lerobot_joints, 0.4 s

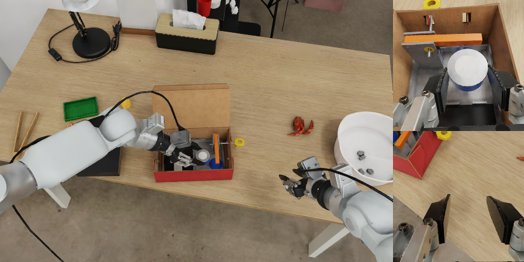R joints 83 35 -133 106 108 -20 -8, 562 -237 153, 53 36 -77, 55 -83 -1, 43. L joints -36 -58 91 -69 -77 8 43, 613 10 76, 13 -70 -70, -98 -20 1, 42. Camera 170 -43 1049, 48 7 -88, 15 -99 0
{"right_j1.pos": 83.2, "right_j2.pos": 34.8, "right_j3.pos": -132.6, "right_j4.pos": 105.6, "right_j5.pos": 108.2, "right_j6.pos": -20.4, "right_j7.pos": -7.6, "right_grip.pos": 43, "left_j1.pos": -35.8, "left_j2.pos": -58.2, "left_j3.pos": 91.0, "left_j4.pos": -69.1, "left_j5.pos": -77.0, "left_j6.pos": 8.2, "left_j7.pos": 43.4, "left_grip.pos": 41}

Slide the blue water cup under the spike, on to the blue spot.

{"right_j1.pos": 83.2, "right_j2.pos": 34.8, "right_j3.pos": -132.6, "right_j4.pos": 105.6, "right_j5.pos": 108.2, "right_j6.pos": -20.4, "right_j7.pos": -7.6, "right_grip.pos": 44, "left_j1.pos": -33.6, "left_j2.pos": -60.1, "left_j3.pos": 90.3, "left_j4.pos": -65.1, "left_j5.pos": -74.2, "left_j6.pos": 5.7, "left_j7.pos": 46.7, "left_grip.pos": 0}
